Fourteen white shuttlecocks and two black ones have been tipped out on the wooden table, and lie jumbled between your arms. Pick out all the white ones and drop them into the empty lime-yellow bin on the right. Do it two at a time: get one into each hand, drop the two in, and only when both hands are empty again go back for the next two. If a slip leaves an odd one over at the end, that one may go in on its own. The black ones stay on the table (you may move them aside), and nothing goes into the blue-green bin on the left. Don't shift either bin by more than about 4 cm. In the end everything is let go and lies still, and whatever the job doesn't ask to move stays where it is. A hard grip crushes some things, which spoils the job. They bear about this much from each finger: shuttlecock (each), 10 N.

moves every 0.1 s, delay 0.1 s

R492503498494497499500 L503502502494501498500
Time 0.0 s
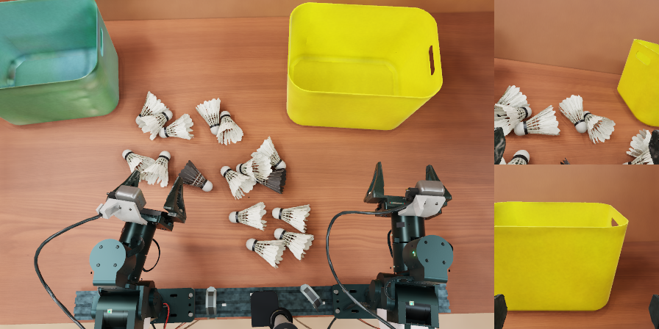C572 R572675311508501600600499492091 L452678306522507597596479479091

R485506497488493497500 L507504504488503496500
R468502492479484492500 L514506508474505491500
R456494489474477488500 L521496511466506486500
R448494488471471483475 L526491515461503484474
R448496489471469480475 L528491517459500484474
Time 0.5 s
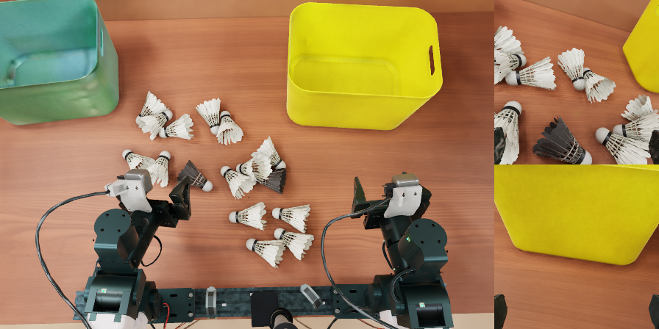C572 R561685307489537592599493514085 L456688308528543586593465488084

R449498491472468478462 L529492519458495486462
R451499493473467477473 L527492522459491488474
R451500494475466476487 L527492524459487492488
R450501494476465476500 L526493525459484496500
R448501495477465475500 L527494527461481500500
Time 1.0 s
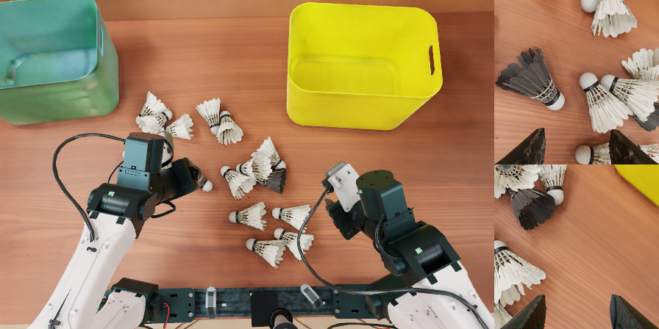C572 R539692299473583549575486564040 L467694311532587537587458525040

R447502496478464475500 L527497528461479504500
R445503497479465475500 L527500527462476509500
R444505497479465475500 L527502529464475512500
R458511504488476485500 L520512526479482509500
R473518510497486495500 L513521523493488505500
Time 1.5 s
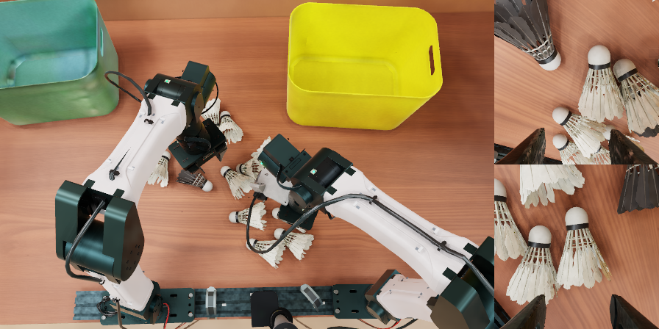C572 R519699292499600501532499595040 L477697317519597482579496561040

R488514509501494500500 L506518514500493502500
R492510508502497500500 L505512512502497501500
R496508505 L504507507
R497506503 L503505504
R498504502 L502503503
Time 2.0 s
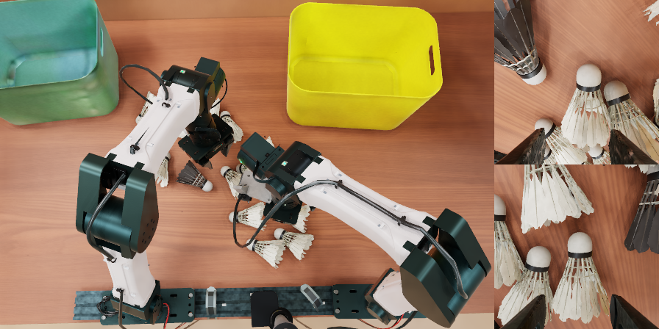C572 R515703294501600499526500597040 L478703320518596479574501567040

R498504502 L502502504
R498504502 L502502504
R498504502 L501502503
R499503501 L501501503
L501499503
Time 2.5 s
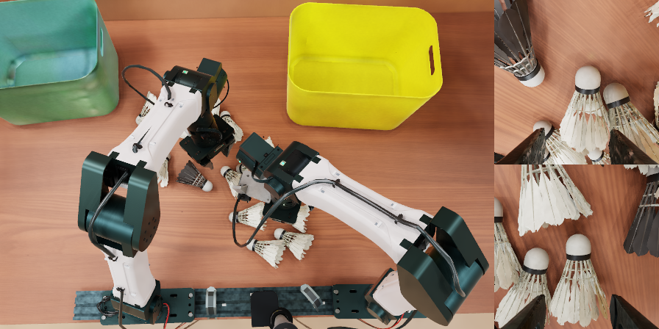C572 R514704295502600500525500597040 L479704320517596479574502567040

L501499502
L501498502
L501498502
L501498502
L500499502
L500499501
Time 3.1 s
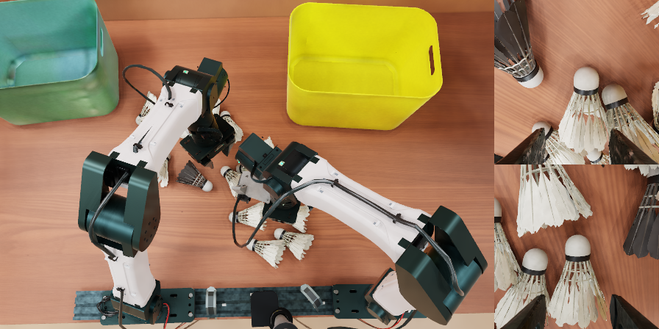C572 R514704295502600500525499597040 L479704321517596479574502567040

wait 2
R499511500 L502511499
R499523500 L504523498500499500500
R502537497 L506538493
R504545495 L505551484495498502500
R504541495498500499495 L503550482494497502495
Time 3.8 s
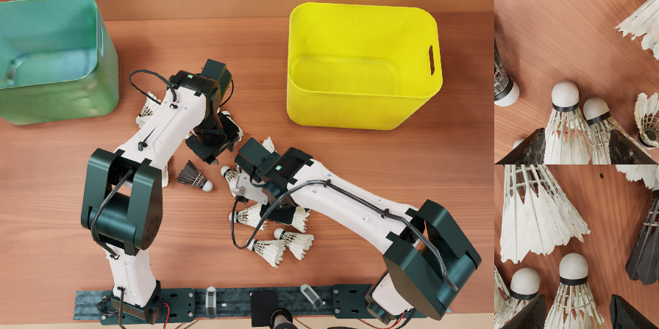C572 R513712296500600502524498597040 L482710324519597485574496567040

R504535495497500499495 L501542481494497502495
R503523496498500499495 L499529484495498501495
R503515496498500499495 L499520485495498501495
R503507497499500500495 L498515486495499501495
R502503497499500500495 L499515487495500501495
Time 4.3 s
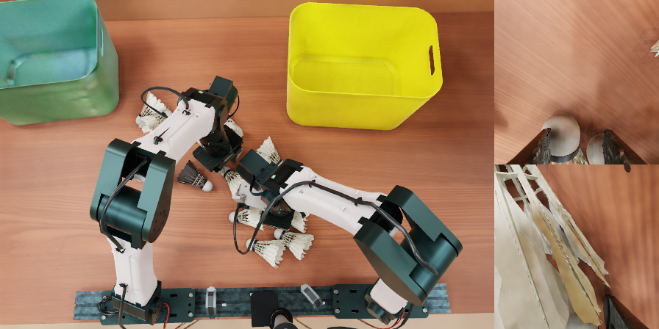C572 R513724295501600501524499597032 L483721323518597484572498569031

R502502498499501500495 L499514487496500501495
R502501498499501500495 L499514487496500501495
R502501498499501500495 L499514487496500500495
R502501498499501500495 L499514487496500500495
R501501498 L499514488496501500495
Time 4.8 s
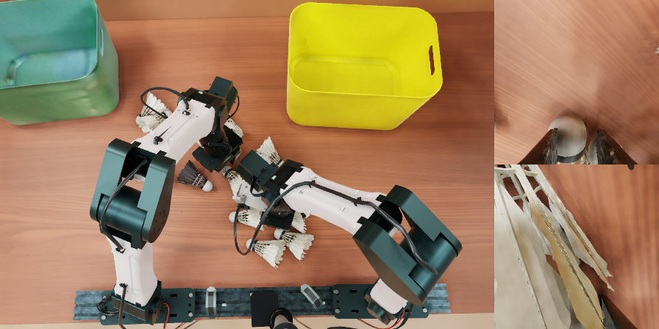C572 R514725295501600501524499597023 L483721323518597484572498570023

L498512487495501501500
R501497499 L497505487495500501500
R501494499 L497501488496500501500
R501477500 L496484491496500501500
R501461502 L496467492496499501500
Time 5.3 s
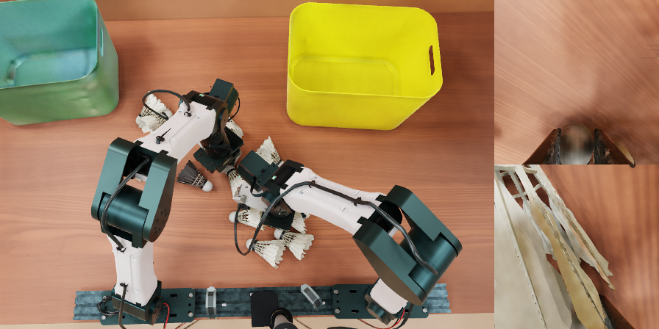C572 R515725294503600500524500597021 L483723322518597483572499570020

R498440513502503503500 L497446500
R492426526506505507500 L502428517507498497500
R494434529506507507500 L504427523511498495500
R497447526506507507500 L503435522512498495500
R497467517504504505500 L502455517510498496500
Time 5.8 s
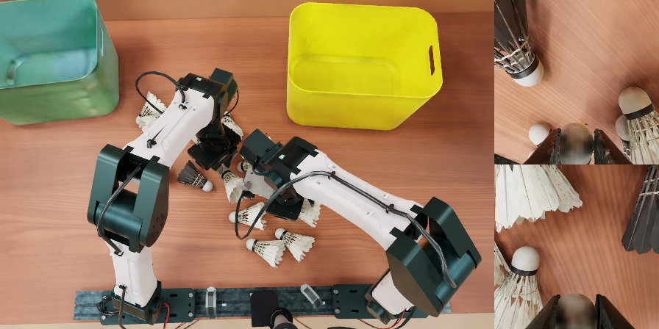C572 R517706297505600497529501596021 L482708317514595474572508569020

R496478511504502504500 L501469513508499496500
R495483507504501504500 L501476511507499497500
R496485507503501504500 L501477510507499497500
R496485507503501504500 L501477511508499497500
R496485507504501504500 L500478511507498497500
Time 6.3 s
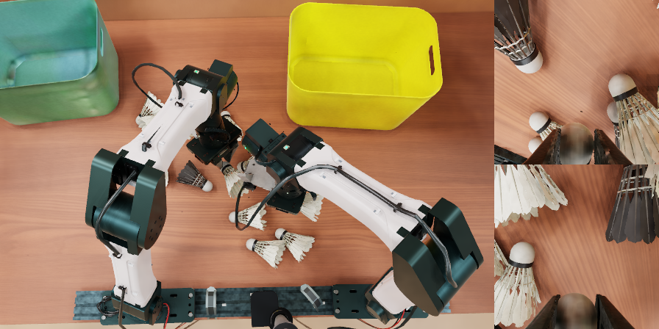C572 R517702299505600497531501595021 L482704319515596475572507569020

R496487505503501504500 L500480508507499497500
R497491503502500503500 L500485506505499498500
R499496501 L499493503
L499499501
L499501500
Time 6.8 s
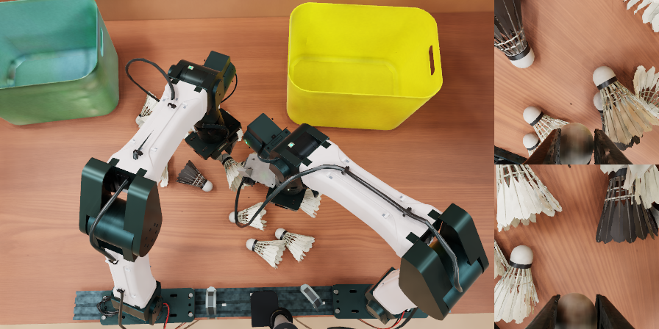C572 R516699300501600501532499595021 L483698321517597482571500570020

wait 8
R504493506501504501500 L505496505503502498500
R508485512503508502500 L510491510507505497500
R517466528508518506500 L521474522517511494500
R522450541513526510500 L531459531525516492500
R528442551515532511500 L536446535531519491500
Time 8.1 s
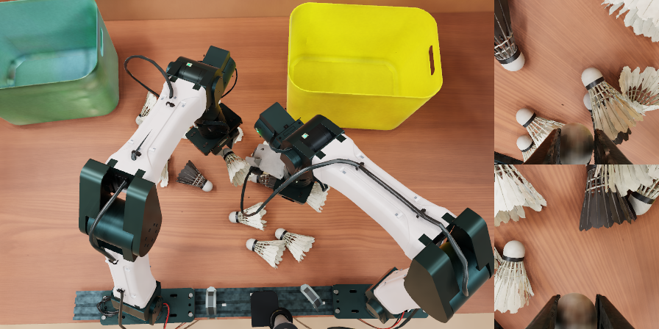C572 R521693306498600504541497591021 L485695326520597489573493568020

R530443553515533511500 L536439533533521492500
R533450554514533510500 L533438532534520494500
R535454555514533510500 L532439532534519495500
R537457558515532509500 L533441532535518497500
R538462561514532509500 L535443533535517497500
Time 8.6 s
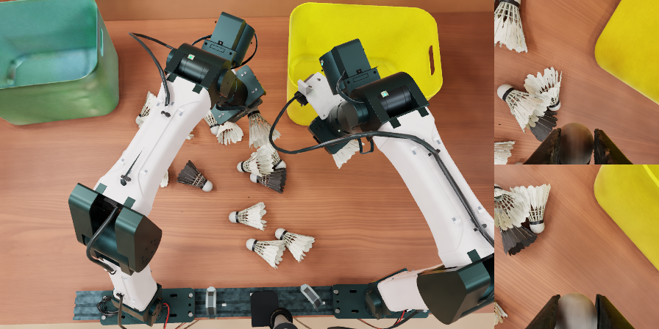C572 R535669328489595530576489564021 L499672342534591525581458540020

R540471566514531509500 L538448536535515499500
R542478569513530509500 L541453539535514499500
R544483570513528509500 L545466543535512501500
R545486571514527509500 L549483547533511503500
R546493572515526510500 L552504550530509505500
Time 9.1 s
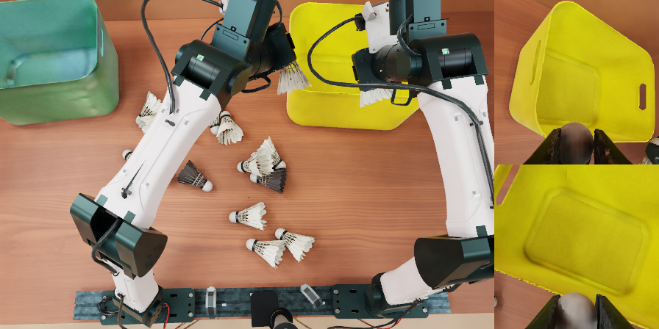C572 R553654356493583555596489528021 L515648360549563561580439499020

R547499573515525510500 L553515551530507506500
R536506555510519508500 L540519538523504506500
R524511538505514507500 L528519524516503507500
R511509522502509504540 L516516513509501507540
R506504516502506503540 L512515508505501506540
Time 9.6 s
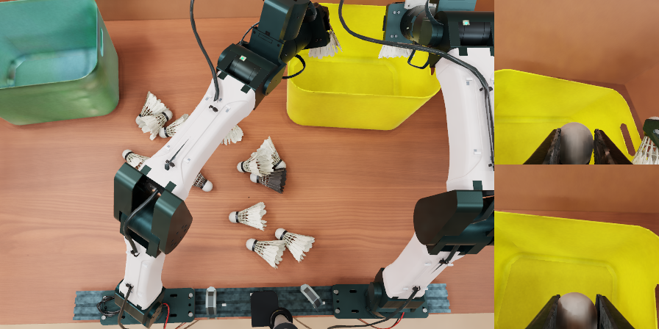C572 R568652378501572570600496503031 L531647377553539575578444473030

R504505512501504502539 L510516505502501505539
R504506510500504501520 L510514504501501504521
R503508510500503501510 L510511503502501504510
R502508510500503501500 L510510503502501503500
R502509509499503501500 L510511502501501503500
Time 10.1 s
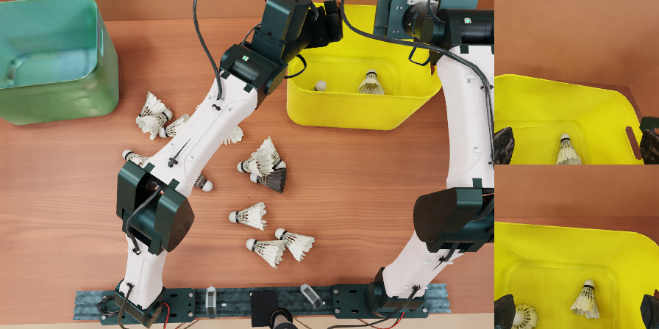C572 R569651379501570571600497501080 L531648378552539576580446472080

R502509506498503501500 L508510501501501503500
R502505504 L505506501
R502500501
R501498500
hold
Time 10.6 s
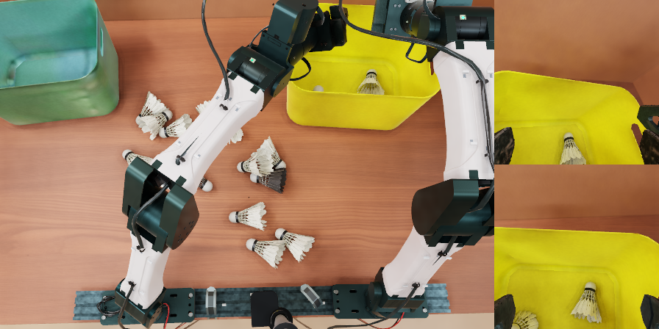C572 R569653381502571571600499498080 L533651378552540576581449471080

hold
R500502499
hold
hold
R496502489498498500500 L495500495500502504500
R493502478497497500500 L490500491500503508500
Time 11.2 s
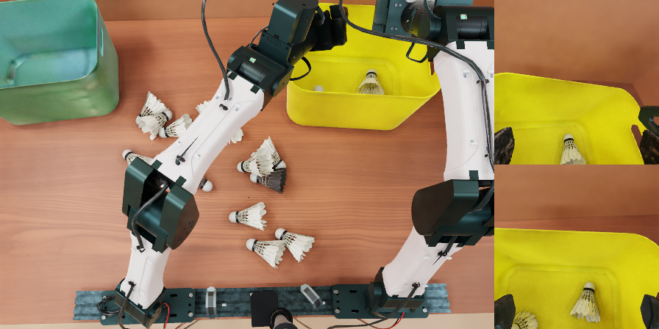C572 R569653381503571570600498498080 L533651378552540576581449471080

R485505449492495499500 L476504480499508518500
R478502424489493499500 L463503471500512525500
R470498413490490499480 L455498463502517529480
R465500414491488499480 L450493461504520529480
R463515417489486498470 L450499461503523528470
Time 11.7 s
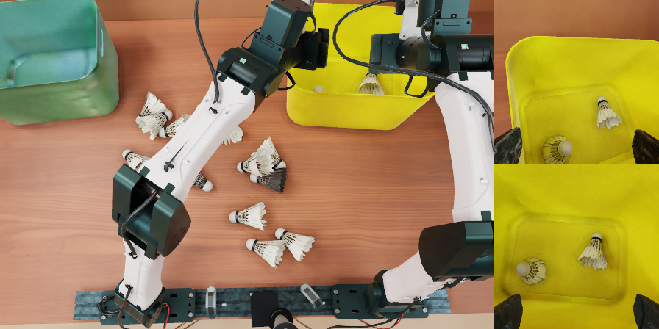C572 R564657358500581558600498503066 L524658369546559567589472463065

R462527421487484498479 L453509460501525528479
R460534424486481497490 L457518459499528528490
R458536426486478496500 L459522458498529527500
R456537430487475495500 L462524457497531524500
R455539432487473495500 L463525457496532522500
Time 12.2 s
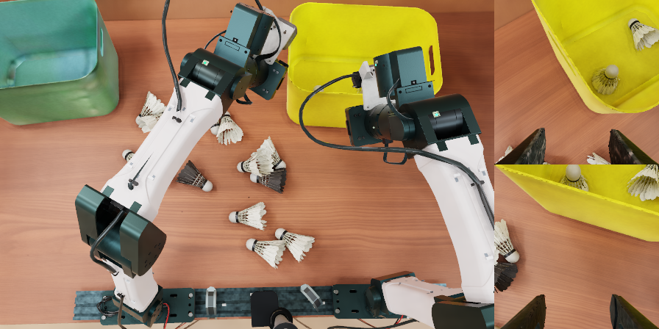C572 R547668326492591540597498526040 L507665355537578550578502438040

R454540435487470494500 L466527456495534519500
R454540436488469493500 L468529456495535518500
R452539438488467492500 L472532456494536515500
R452538440489466492500 L475534456493537513500
R451537443489466490500 L479536455492537511500
